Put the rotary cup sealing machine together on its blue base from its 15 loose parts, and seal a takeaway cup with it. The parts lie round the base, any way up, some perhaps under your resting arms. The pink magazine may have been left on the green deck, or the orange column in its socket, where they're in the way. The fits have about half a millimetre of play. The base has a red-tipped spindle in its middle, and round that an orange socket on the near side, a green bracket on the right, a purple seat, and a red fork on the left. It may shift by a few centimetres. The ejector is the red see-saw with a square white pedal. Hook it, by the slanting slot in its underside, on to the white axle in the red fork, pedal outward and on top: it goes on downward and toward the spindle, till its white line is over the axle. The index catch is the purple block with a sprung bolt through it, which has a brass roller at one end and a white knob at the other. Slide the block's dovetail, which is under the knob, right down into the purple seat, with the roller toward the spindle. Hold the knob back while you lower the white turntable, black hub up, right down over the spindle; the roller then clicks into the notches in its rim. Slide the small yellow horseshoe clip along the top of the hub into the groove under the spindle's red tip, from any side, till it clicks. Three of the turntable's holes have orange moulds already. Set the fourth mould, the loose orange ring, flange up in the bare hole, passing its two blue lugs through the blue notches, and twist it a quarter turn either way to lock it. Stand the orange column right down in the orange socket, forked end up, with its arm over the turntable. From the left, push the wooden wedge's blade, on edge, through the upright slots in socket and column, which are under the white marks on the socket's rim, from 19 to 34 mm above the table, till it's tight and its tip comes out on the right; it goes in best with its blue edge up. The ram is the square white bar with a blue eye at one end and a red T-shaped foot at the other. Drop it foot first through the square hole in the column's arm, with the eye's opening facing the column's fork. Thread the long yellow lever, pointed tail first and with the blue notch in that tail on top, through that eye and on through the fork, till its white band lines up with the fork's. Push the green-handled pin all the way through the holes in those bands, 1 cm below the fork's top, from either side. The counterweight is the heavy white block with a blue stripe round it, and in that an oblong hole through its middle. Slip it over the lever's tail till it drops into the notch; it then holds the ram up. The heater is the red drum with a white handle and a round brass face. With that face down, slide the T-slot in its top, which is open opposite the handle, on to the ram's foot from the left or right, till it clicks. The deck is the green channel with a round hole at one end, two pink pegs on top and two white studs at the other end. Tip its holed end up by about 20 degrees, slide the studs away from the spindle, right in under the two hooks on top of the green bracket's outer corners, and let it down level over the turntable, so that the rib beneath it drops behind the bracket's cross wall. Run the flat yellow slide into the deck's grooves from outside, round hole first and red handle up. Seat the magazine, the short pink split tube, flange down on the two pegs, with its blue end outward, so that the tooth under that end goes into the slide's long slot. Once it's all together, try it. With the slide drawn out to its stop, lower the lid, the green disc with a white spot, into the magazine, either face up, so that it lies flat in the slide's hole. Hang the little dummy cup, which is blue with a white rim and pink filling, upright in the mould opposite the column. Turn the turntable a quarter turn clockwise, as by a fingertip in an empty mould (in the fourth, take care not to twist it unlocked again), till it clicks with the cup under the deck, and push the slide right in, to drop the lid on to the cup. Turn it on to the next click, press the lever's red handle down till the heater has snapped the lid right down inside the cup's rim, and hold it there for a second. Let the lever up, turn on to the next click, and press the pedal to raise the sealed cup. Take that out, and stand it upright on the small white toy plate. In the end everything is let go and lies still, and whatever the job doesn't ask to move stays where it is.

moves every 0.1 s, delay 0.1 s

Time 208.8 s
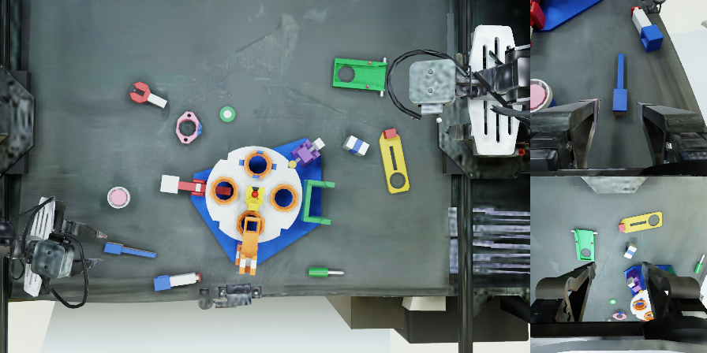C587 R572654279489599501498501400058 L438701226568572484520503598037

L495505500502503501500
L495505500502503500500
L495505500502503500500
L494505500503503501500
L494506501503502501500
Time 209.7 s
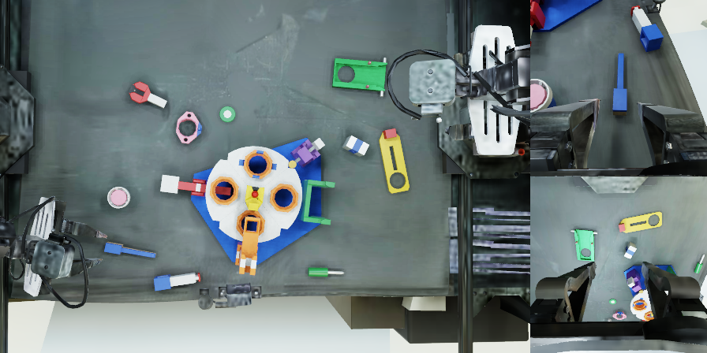C587 R572654279489599501498501400058 L438701226568572484520503598037

L495505500502502501500
L495505501502503501500
L495505500502503500500
L495504500502503500500
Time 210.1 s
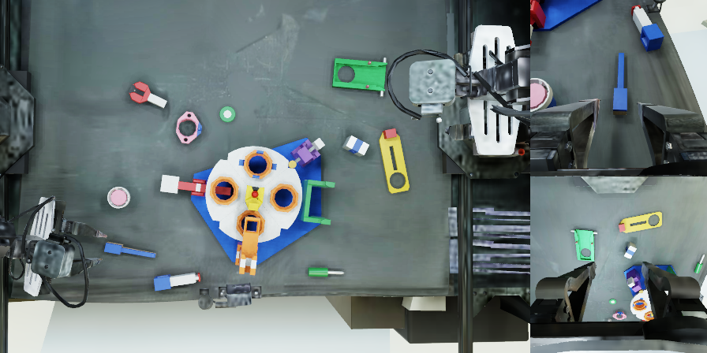C587 R572654279489599501498501400058 L438701226568572484520503598037

L495505501503503500500
L495505501503502501500
L495505501502502501500
L494505500502503501500
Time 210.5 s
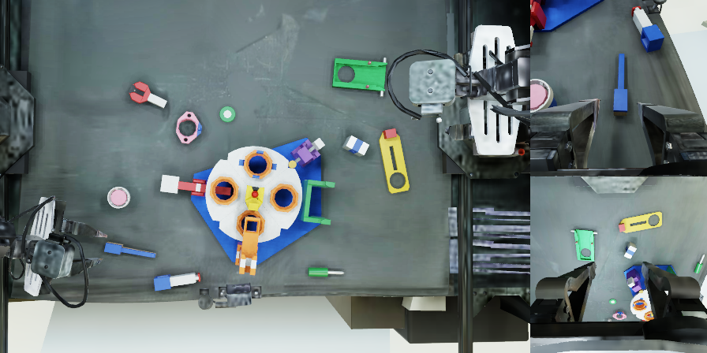C587 R572654279489599501498501400058 L438701226568572484520503598037

L495505500502503501500
L495505500502503501500
L495505499502503500500
L495505500502503500500
L494505500502503501500
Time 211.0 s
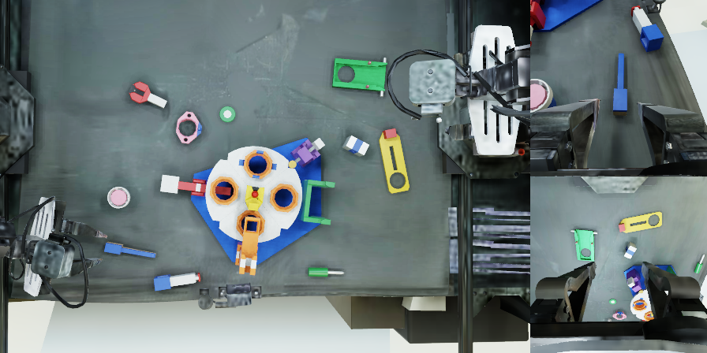C587 R572654279489599501498501400058 L438701226568572484520503598037

L495505501503503501500
L495505501502502501500
L494505500502503501500
L494505500502502501500
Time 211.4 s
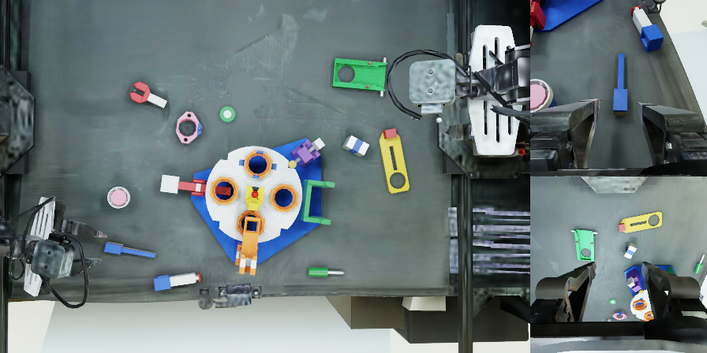C587 R572654279489599501498501400058 L438701226568572484520503598037

L495505500502503501500
L495505500502503501500
L495505499502503500500
L495504500502503500500
L495505500502503501500
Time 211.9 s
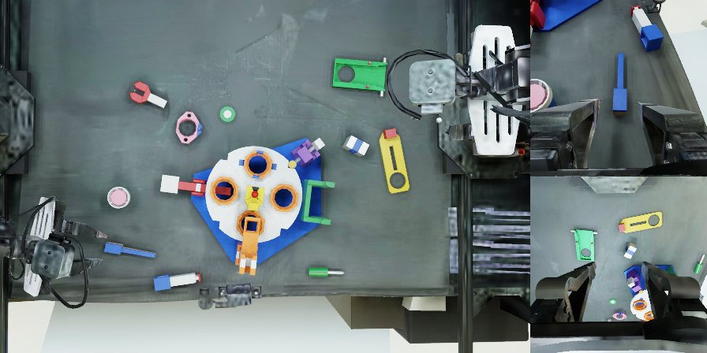C587 R572654279489599501498501400058 L438701226568572484520503598037

L495505501502503501500
L494505500502503501500
L495505501502502501500
L495505501502502501500
L495505501502502501500
L495505501502502501500
L495505500502503500500
L495505500502503500500
